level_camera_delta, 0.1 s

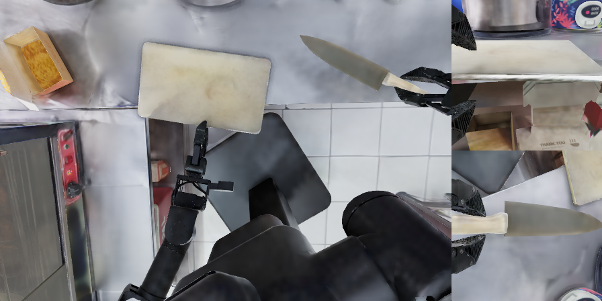R 405 731 55, -50 83 25, 44 0 90, 26. L -122 863 -59, 15 40 91, -6 92 -39, 68. Camera 868, -6 98 -17, 100 6 0

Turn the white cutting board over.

R500500500500500500474 L485503521519498497496
